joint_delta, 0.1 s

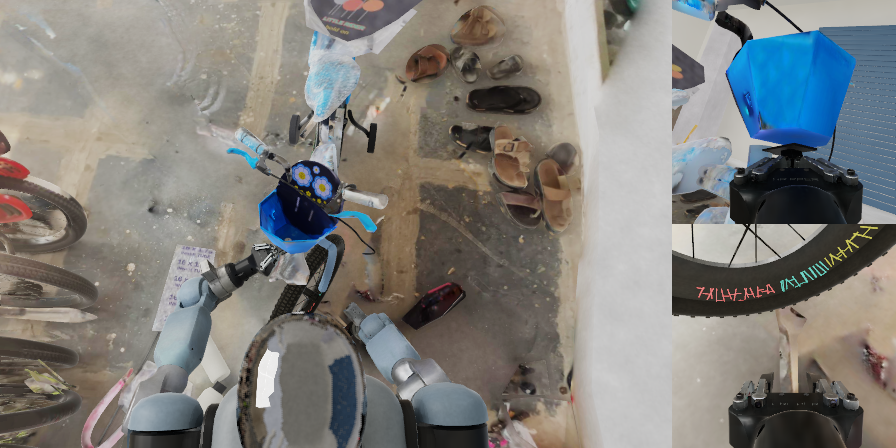R joints -41 87 -3 25 -7 -10 -15, 396 -88 29, 30 28 -91, 68 -73 0, 45. L joints 46 -71 -13 -55 -45 -19 73, 495 45 505, 39 -88 27, -91 -33 24, 0. Camera -47 -23 1748, 43 -3 -90, -3 -100 2

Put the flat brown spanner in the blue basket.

R518513499458500516502499 L501521527475473499482500
